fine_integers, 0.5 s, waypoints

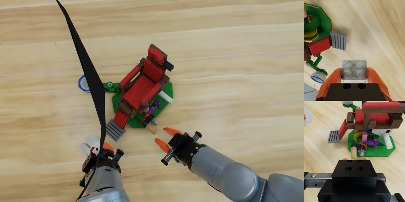R 253 -33 89, 54 54 -64, 70 -71 -1, 28. L 215 117 134, 49 20 -85, -75 60 -29, 40. Camera 138 1 756, 30 -2 -95, -8 -100 0
25251,-3279,8888,-23893,-9755,-11104,2760,21453,11685,13398,-12040,22869,-699,3978

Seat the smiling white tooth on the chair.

25228,-3307,8898,-23893,-9746,-11106,2826,24968,9679,20709,-17694,20323,-5360,2350
